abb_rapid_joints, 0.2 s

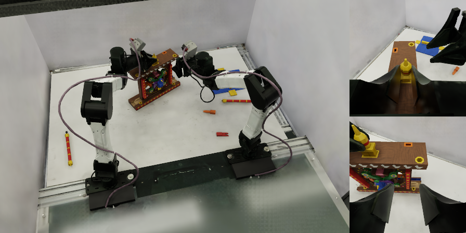R joints 27 88 51 27 -1 0, 422 -86 220, 87 46 -17, 46 -89 0, 49. L joints -19 105 69 37 46 0, 450 28 263, 44 -90 1, -90 -44 -2, 20. Camera -595 162 1148, 61 -14 -78, -22 -98 0
T_ROB_R: MoveAbsJ [27.4,87.6,50.8,26.9,-0.7,0.3], vmax, fine, tool0;
T_ROB_R: g_MoveTo 49.2;
T_ROB_L: MoveAbsJ [-18.8,104.6,69.3,36.9,46.0,0.2], vmax, fine, tool0;
T_ROB_L: g_MoveTo 19.6;

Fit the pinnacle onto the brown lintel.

T_ROB_R: g_MoveTo 50.3;
T_ROB_L: MoveAbsJ [-18.6,106.5,69.1,37.1,46.1,0.7], vmax, fine, tool0;
T_ROB_L: g_MoveTo 0.0;
